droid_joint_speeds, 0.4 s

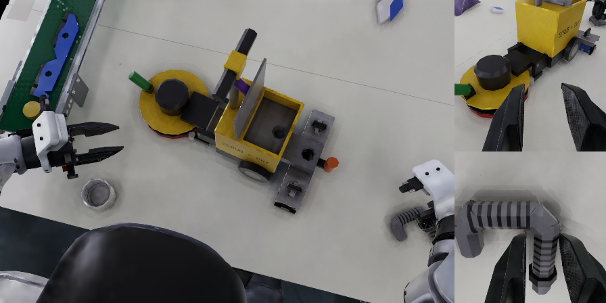R joints -54 -56 60 56 18 35 57, 255 -358 14, -2 -4 -100, 58 -81 2, 24. L joints 1 64 -15 14 -52 -24 -60, 242 185 128, 48 -84 -26, -87 -50 1, 30. Camera 83 -36 761, 27 7 -96, 24 -97 0

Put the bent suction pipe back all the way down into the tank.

[0.00, 0.10, 0.00, 0.20, -0.02, -0.12, -0.01, 0.72, 0.00, 0.00, 0.00, 0.00, 0.00, 0.00, 0.00, 0.63]
